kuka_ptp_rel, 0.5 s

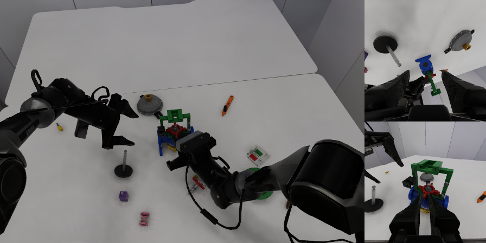R joints 45 127 -54 24 -53 -11, 411 12 81, 86 42 -27, 44 -90 1, 14. L joints -8 117 -87 -40 57 -61, 433 141 114, 14 -56 -82, 95 -17 27, 72. Camera 14 44 688, 60 -6 -80, -10 -99 0

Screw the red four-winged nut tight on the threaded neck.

R: GRIP(13.6)
L: PTP_REL {A1 -1.69, A2 6.48, A3 -4.81, A4 -2.34, A5 1.08, A6 -7.64}
L: GRIP(72.8)
